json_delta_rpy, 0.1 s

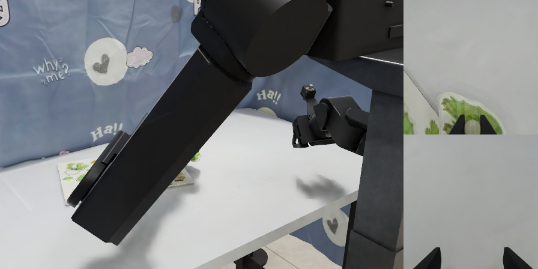R 260 -214 81, 66 -24 -71, -34 -94 0, 47. L 438 -2 57, 38 -63 -68, -85 -52 1, 12. Camera -411 609 510, 74 -56 -37, -60 -80 0

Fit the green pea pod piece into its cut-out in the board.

{"right": {"grip": 0.48}, "left": {"position": {"x": 6.4, "y": 2.5, "z": -0.5}, "rotation": {"roll": 0.5, "pitch": 0.1, "yaw": -3.6}, "grip": 0.04}}
